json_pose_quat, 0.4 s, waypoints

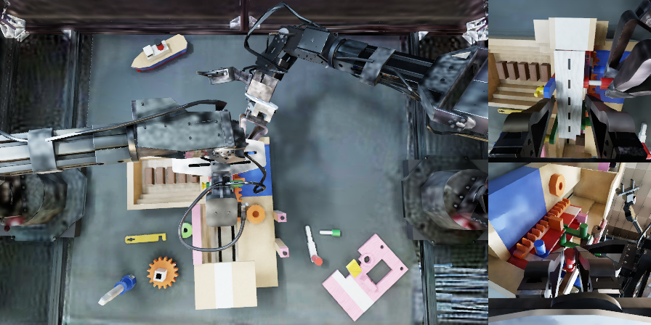R 103 1 134, -84 39 -38, -42 -2 91, 13. L 64 51 136, -10 11 -99, 8 -99 -12, 39. Camera 0 1 699, 12 0 -99, 1 -100 0
{"right": {"position": [0.103, 0.001, 0.134], "rotation": [0.250, 0.513, -0.655, -0.496], "gripper": 0.013}, "left": {"position": [0.064, 0.051, 0.136], "rotation": [0.057, -0.996, -0.044, 0.045], "gripper": 0.039}}

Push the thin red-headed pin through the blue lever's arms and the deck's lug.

{"right": {"position": [0.104, 0.005, 0.134], "rotation": [0.251, 0.513, -0.653, -0.498], "gripper": 0.000}}
